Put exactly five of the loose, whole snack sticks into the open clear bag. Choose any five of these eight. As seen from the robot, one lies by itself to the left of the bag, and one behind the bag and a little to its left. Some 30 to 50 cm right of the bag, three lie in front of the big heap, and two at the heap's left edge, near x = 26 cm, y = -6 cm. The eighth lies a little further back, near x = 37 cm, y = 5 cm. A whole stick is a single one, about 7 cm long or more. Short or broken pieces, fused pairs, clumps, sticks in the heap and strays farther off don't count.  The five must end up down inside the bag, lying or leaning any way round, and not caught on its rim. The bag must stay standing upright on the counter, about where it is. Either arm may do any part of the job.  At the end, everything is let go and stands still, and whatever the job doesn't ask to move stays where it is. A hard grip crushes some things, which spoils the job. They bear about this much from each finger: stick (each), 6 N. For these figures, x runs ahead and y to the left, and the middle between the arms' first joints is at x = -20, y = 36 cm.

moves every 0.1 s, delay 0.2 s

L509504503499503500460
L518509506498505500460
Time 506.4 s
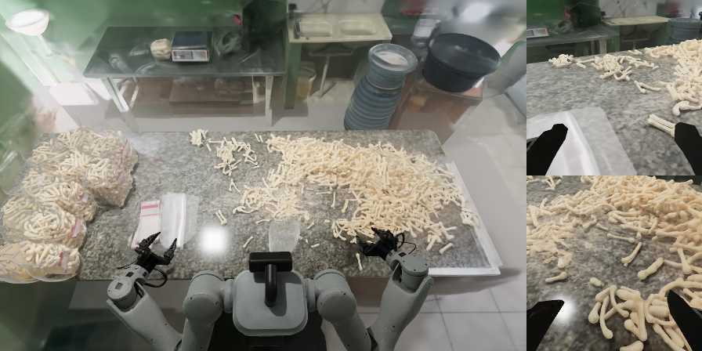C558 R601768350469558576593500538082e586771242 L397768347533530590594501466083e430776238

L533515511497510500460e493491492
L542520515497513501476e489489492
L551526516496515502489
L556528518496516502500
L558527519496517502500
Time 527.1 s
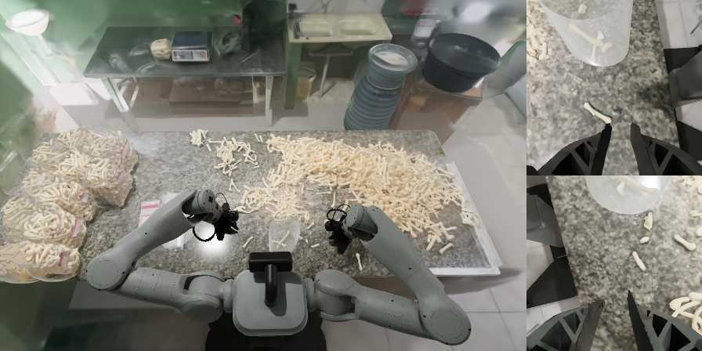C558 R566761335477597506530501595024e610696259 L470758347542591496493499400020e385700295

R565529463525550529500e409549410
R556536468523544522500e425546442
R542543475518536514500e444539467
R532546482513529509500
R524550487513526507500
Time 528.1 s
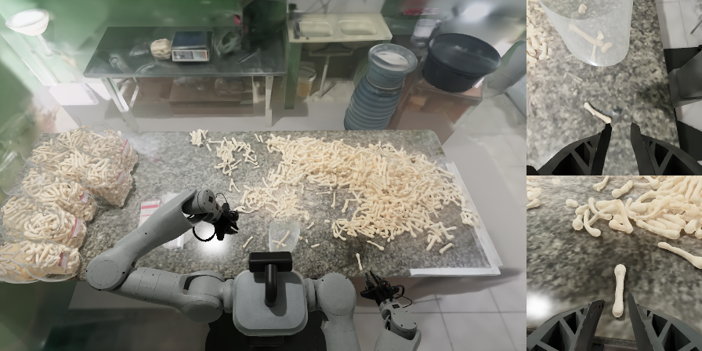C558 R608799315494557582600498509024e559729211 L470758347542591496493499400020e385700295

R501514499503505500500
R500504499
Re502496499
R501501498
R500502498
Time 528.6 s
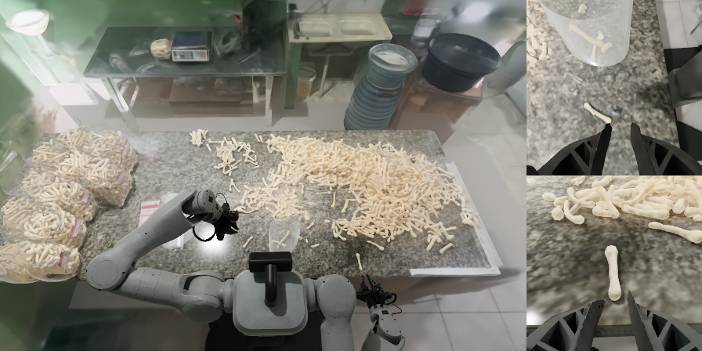C558 R609808315502551586600500498024e554738212 L470758347542591496493499400020e385700295

R500501498
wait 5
R500507508
R500515516
R500516522
R500516521
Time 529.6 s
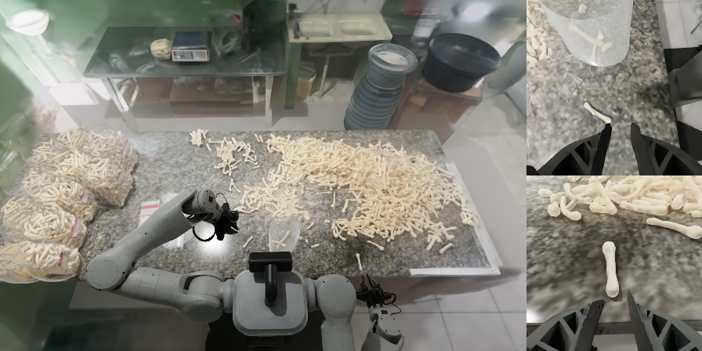C558 R609811316502552586600500497024e556738212 L470758347542591496493499400020e385700295

R500512516
R500507511
R500503505
R500501503
hold
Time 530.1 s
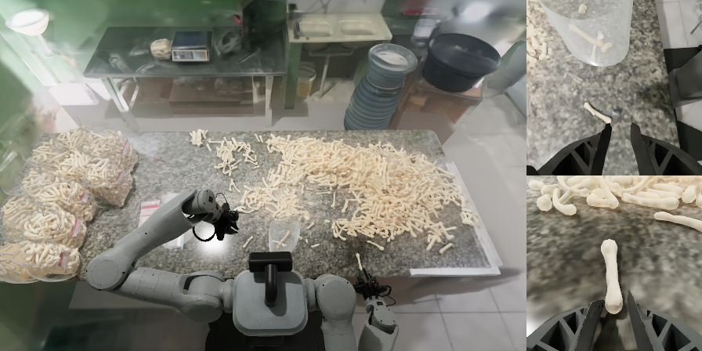C558 R609817323502551586600500498024e560745215 L470758347542591496493499400020e385700295

hold
hold
R500500501500500500486
R500500500500500500486
R500500500500500500492
R500500501
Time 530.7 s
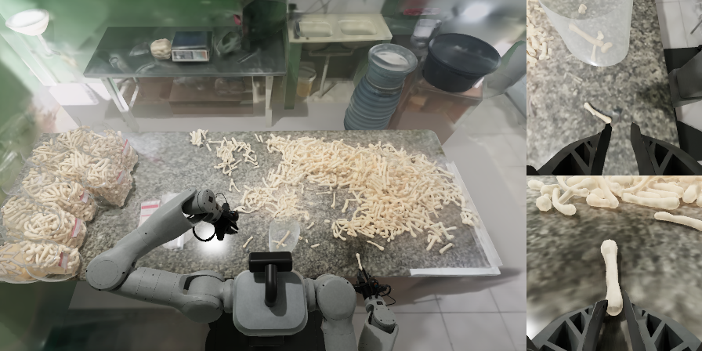C558 R609817324502551586600500498015e561745215 L470758347542591496493499400020e385700295

R499500501
R500500500
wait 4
R499488500498497500500
R498477500496493500500
R494460502493487499500
R491450503491483499500
R483445506490479496500
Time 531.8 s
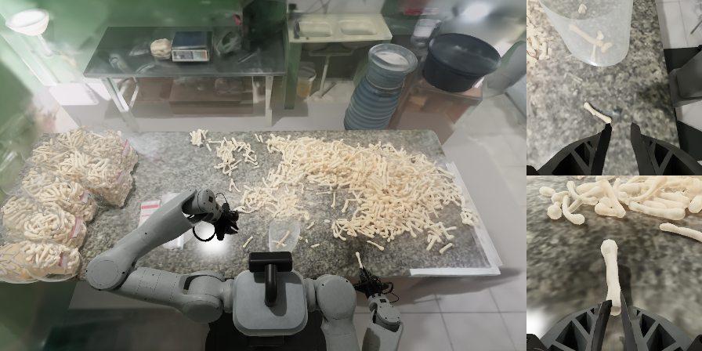C558 R608810324495555584600501505012e564741214 L470758347542591496493499400020e385700295

R477446508488477495500
R470451511487475494500
R467455512487474493500e540461518
R462460513488473492500e541465523
R460465514489473490500
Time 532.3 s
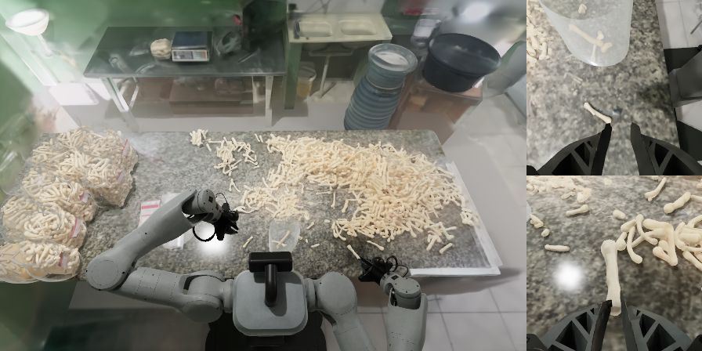C558 R596784328469571563590501543012e581722218 L470758347542591496493499400020e385700295

R457469516490473490500
R455471517491473489500
R453474518492473488500
R452476519493473488500
R451479519495473487500e543492588
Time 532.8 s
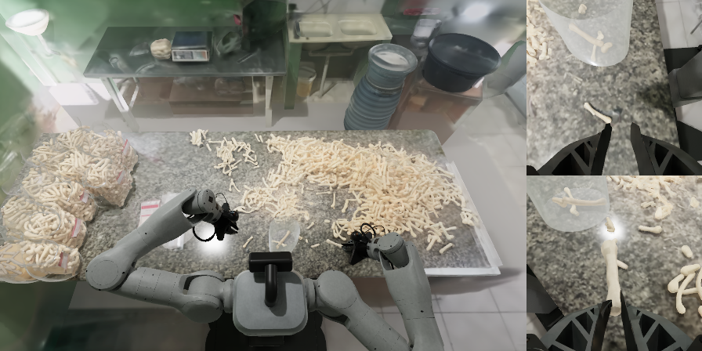C558 R573767335460587529560501580012e603711238 L470758347542591496493499400020e385700295

R451479520496474487500e535511608
R450482519496474487500
R443480522497472489500e479425584
R433480525497466484500e450391586
R415481529497458481500e425382600
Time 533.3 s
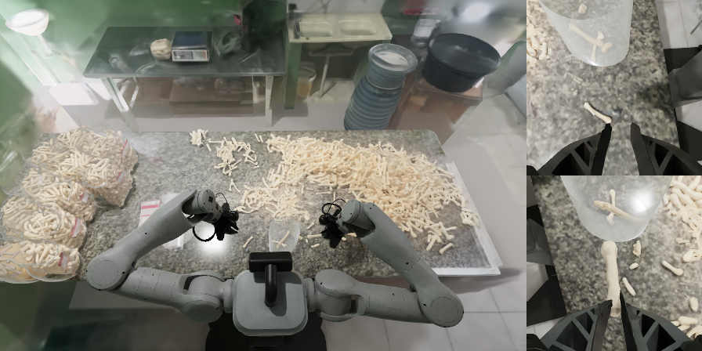C558 R554757343473596508526499597012e617705277 L470758347542591496493499400020e385700295

R401489528497453481500e412398607
R396499523496453482500e407425603
R424513511496466489500e431464573
R467519504499485495500
R492510504500497499500
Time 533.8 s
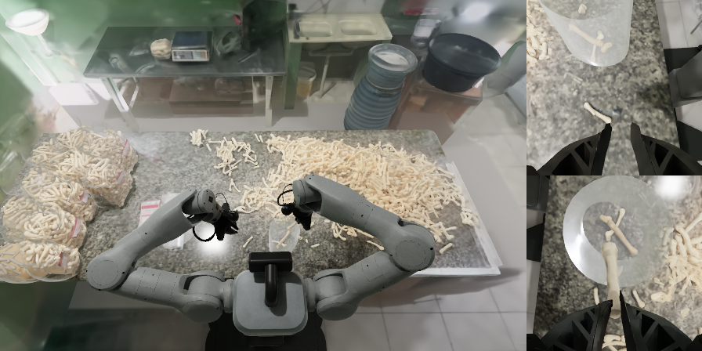C558 R527751354497600500476499597011e592669304 L470758347542591496493499400020e385700295

R497503500
hold
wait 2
R500512500
R500523500
R500539497
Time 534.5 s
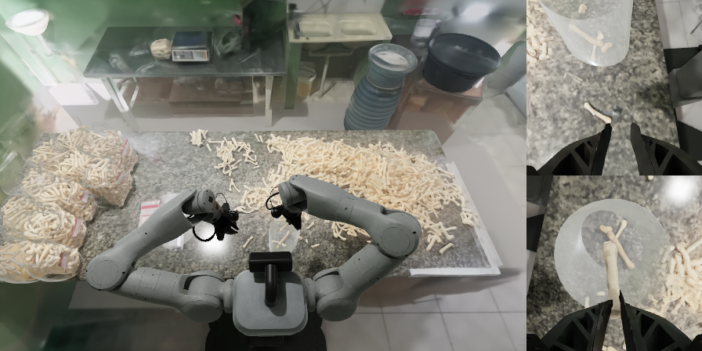C558 R521755355499600500468500595011e585668312 L470758347542591496493499400020e385700295

R499550497
R497557494
R495558492
R497552492
R499547493
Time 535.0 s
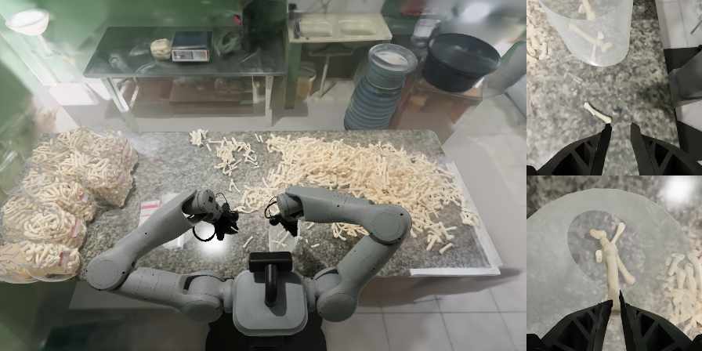C558 R520777355499600501469498595011e584675322 L470758347542591496493499400020e385700295

R500533495
R501522495
R501510499500499499510
R501504499500500499510e495498501
R501501500500500499506
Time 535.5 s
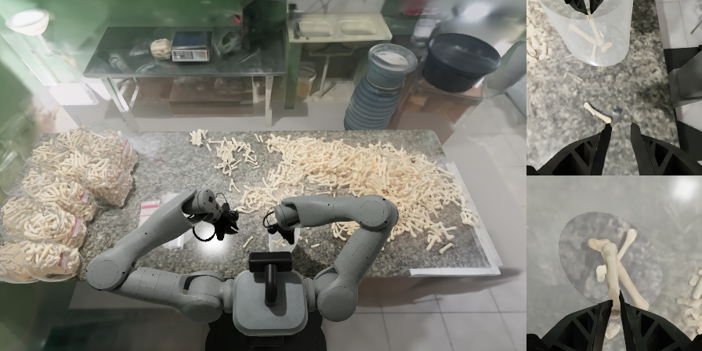C558 R519794354499600500468500595013e581682332 L470758347542591496493499400020e385700295

hold
hold
hold
hold
hold
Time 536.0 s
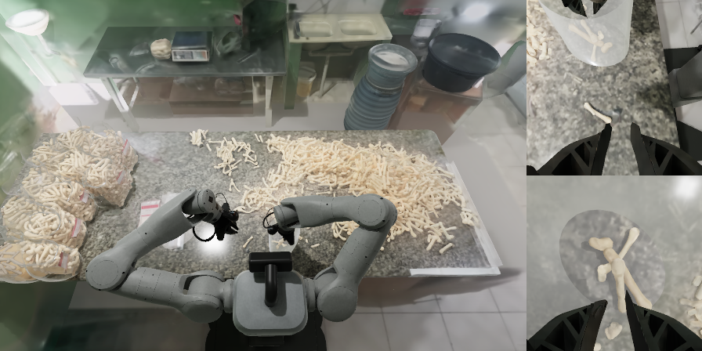C558 R519795353500600500468500595020e581681332 L470758347542591496493499400020e385700295

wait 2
R500488500
R501475500
R505456501501502502500
R510444499500503503500
R524440499500506506500
R538442499500510509500
R551458496500514512510
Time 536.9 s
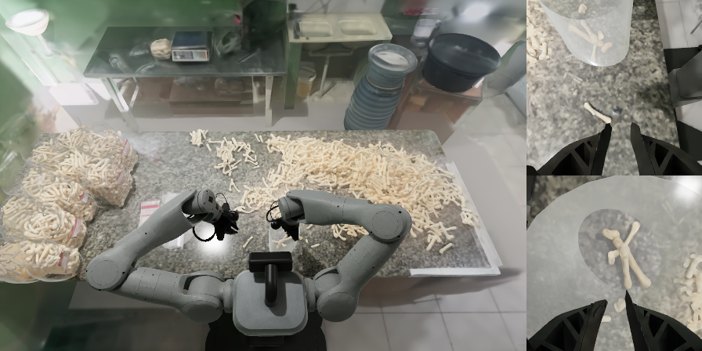C558 R523776352498600497471502596020e588676319 L470758347542591496493499400020e385700295

R559473494500516513510
R563489491499517514505
R563498492500517515500
R561506491500516516500
R564510492502517517500e491498430
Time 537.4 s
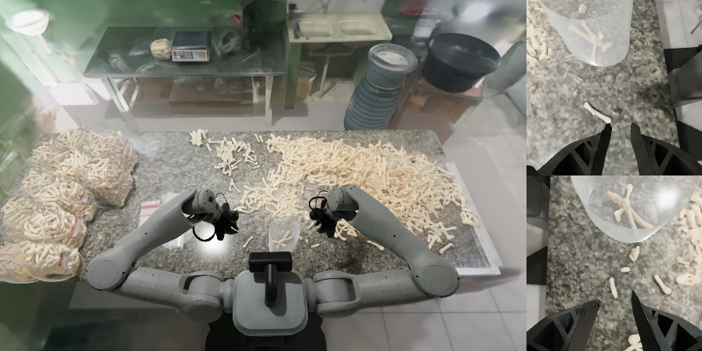C558 R554761349478598499497500600029e614691287 L470758347542591496493499400020e385700295

R578518491503520518500e479476428
R589523489504525520500e477477437
R589527488505526519500e482487455
R583528488504524516500e491497478
R571529489504519513500
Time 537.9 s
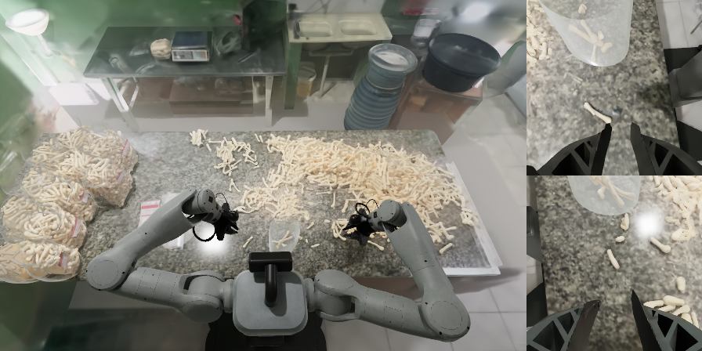C558 R584767347454588511522499598029e614697263 L470758347542591496493499400020e385700295

R565529491505518512500
R562532492505518512500
R562535492506518512500
R558540492507518512500
R556544492508518511500e515532529
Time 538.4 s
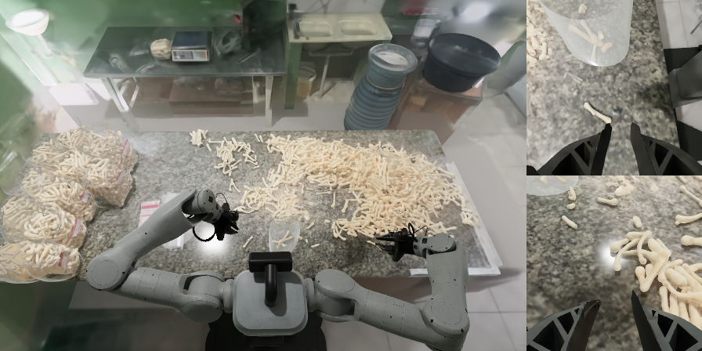C558 R620781343442572538554499584029e615702261 L470758347542591496493499400020e385700295

R544548493507516509500e514534533
R535553490504514507500
R519542493503509505500
R508533495501505502500
R502517497
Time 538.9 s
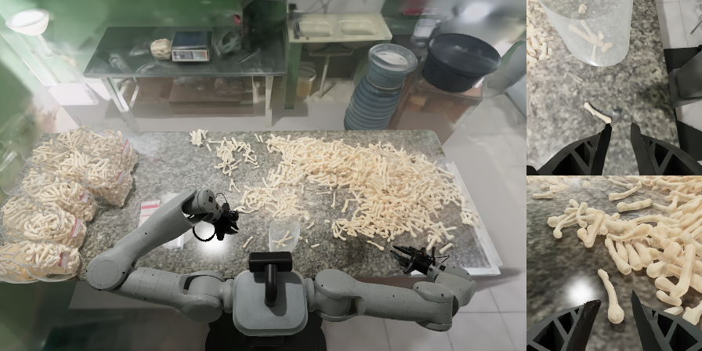C558 R642802342445552565576500565029e621718274 L470758347542591496493499400020e385700295

R498509496
hold
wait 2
R494508506
R489515513
R485517516
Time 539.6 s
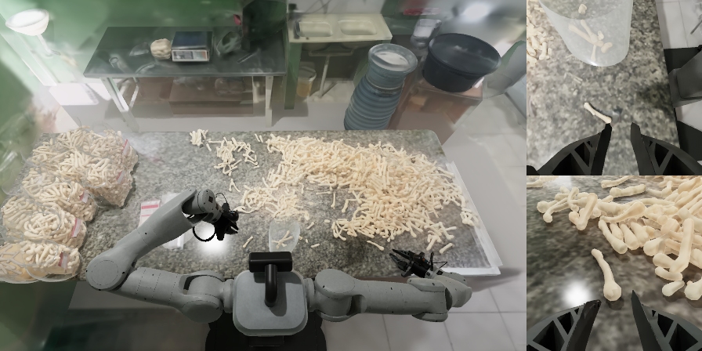C558 R644809341447552567578500562029e622724279 L470758347542591496493499400020e385700295

R486517515
R489512511
R492508507
R496504503
R497502501
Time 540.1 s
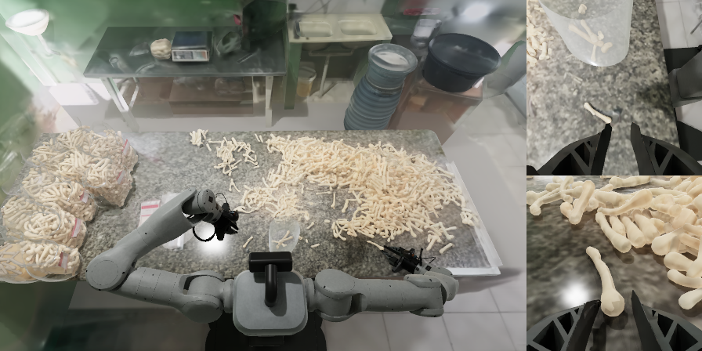C558 R639816347446551567578500562029e622726282 L470758347542591496493499400020e385700295

hold
hold
R499500500500500500485
R499500500500500500485
R500500500500500500492
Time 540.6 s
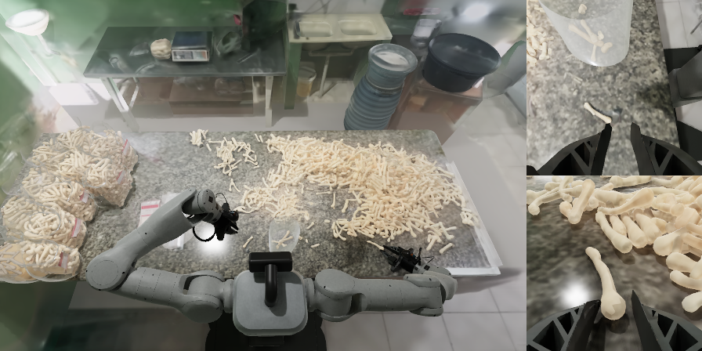C558 R638817348446551567578500563026e622727283 L470758347542591496493499400020e385700295

hold
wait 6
R499488500499499499500
R497477500498497498500
R489458505498494496500
R479448507496490495500
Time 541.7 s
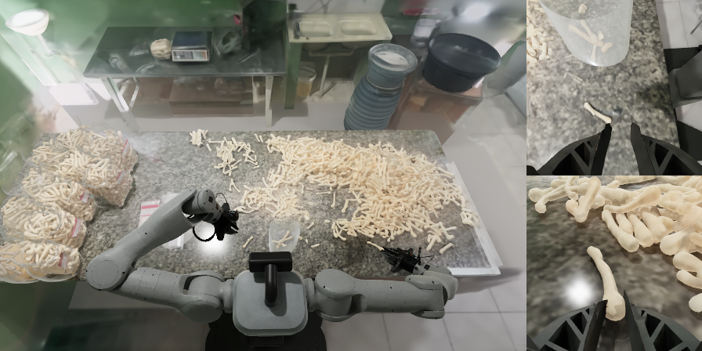C558 R637815346446554564577501564017e621724280 L470758347542591496493499400020e385700295

R467441512496488493500
R455445512494485492500
R447450511495483491500
R444456508494483490500e489471489
R441461507494483489500e491473495
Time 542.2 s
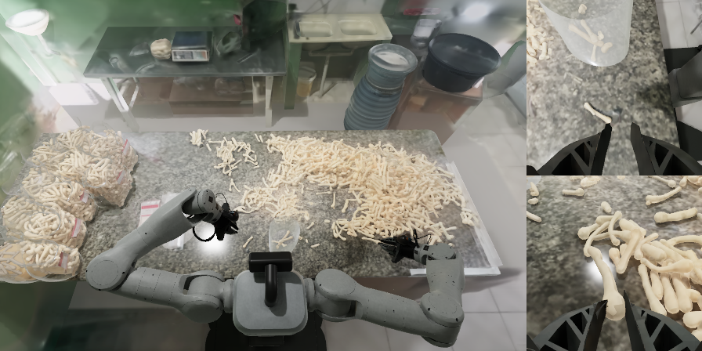C558 R622791348442569544562501579017e618709264 L470758347542591496493499400020e385700295

R440467505494482488500
R438469506495482488500
R437470506496482487500
R436472506497482487500
R435474507497482488500
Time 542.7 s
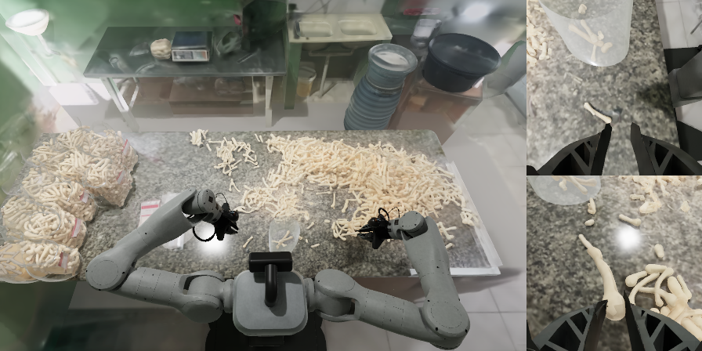C558 R593773350450585519536501593017e615699263 L470758347542591496493499400020e385700295

R435475507498481487500e511508544
R435476507499481487500e506498555
R433478506499481486500
R426477506499480485500e468435563
R417478506500477482500e447418567
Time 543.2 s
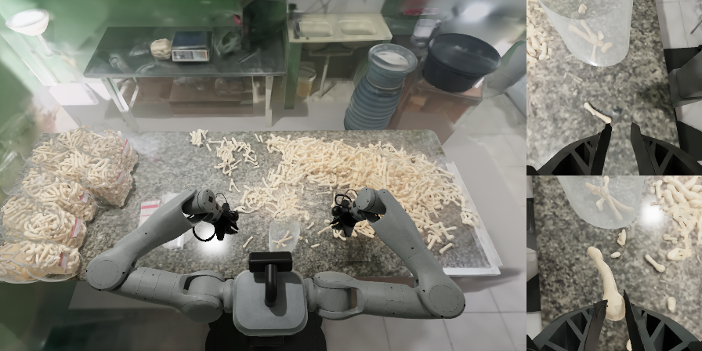C558 R564760353467595503509500600017e616698280 L470758347542591496493499400020e385700295

R413483505500475481500e432424568
R428492503501479484500e435449555
R445496505502484488500
R464504504502490493500
R479511503501494496500
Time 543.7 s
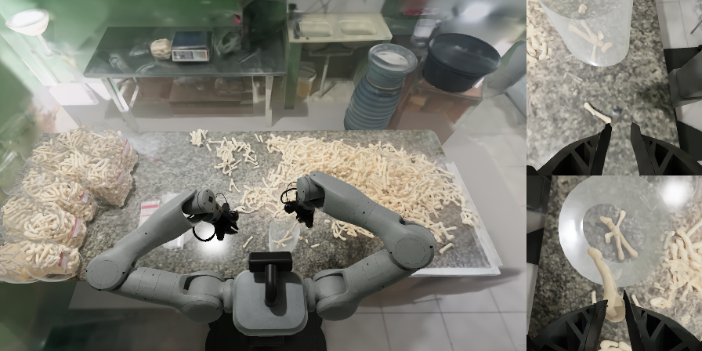C558 R529752356494600499475500597017e593670305 L470758347542591496493499400020e385700295

R492508500500498498500
R497502500
hold
hold
hold
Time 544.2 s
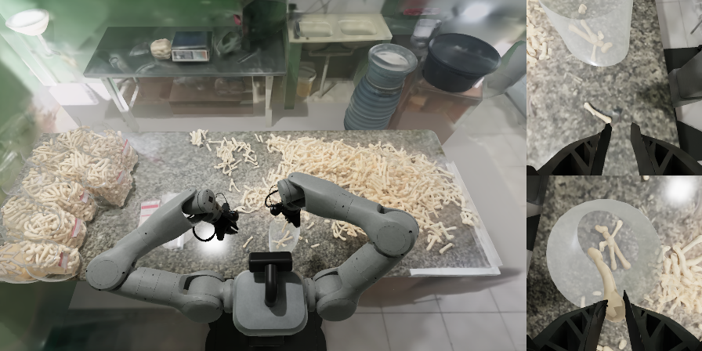C558 R521754357500600500468500595017e583667312 L470758347542591496493499400020e385700295

R500512500
R500523500
R500539496
R499550495
R498557490
R496558488
R497552489
